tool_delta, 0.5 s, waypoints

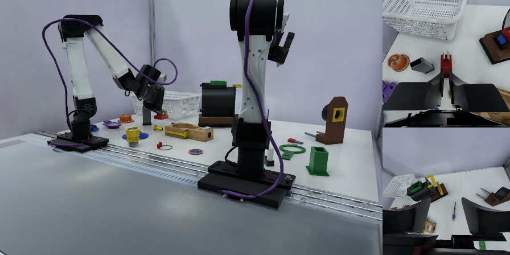R 265 -10 992, 38 22 90, 86 26 -43, 86. L -140 207 1183, 27 37 89, 95 7 -32, 11. Camera 284, 0 23 97, 100 0 0

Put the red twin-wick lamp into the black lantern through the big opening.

R500500500 L540523497447507515489
